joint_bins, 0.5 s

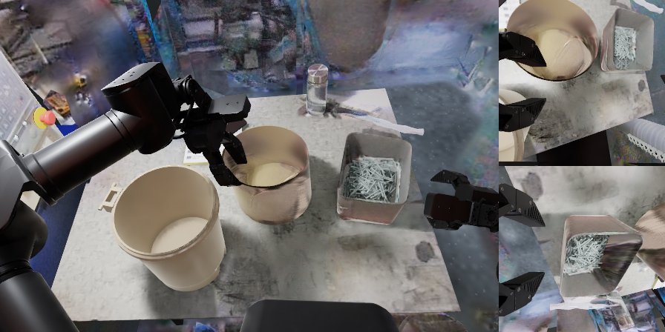R joints 1 -58 1 -128 20 37 60, 513 -318 153, 62 18 -76, 79 -17 60, 77. L joints 62 135 71 -92 41 33 -72, 506 142 270, 1 -33 -94, -99 14 -6, 55. Camera 11 14 939, 60 12 -79, 7 -99 -10

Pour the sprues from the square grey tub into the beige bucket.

88 102 169 144 150 80 146 181 115 108 130 101 135 151 136 132
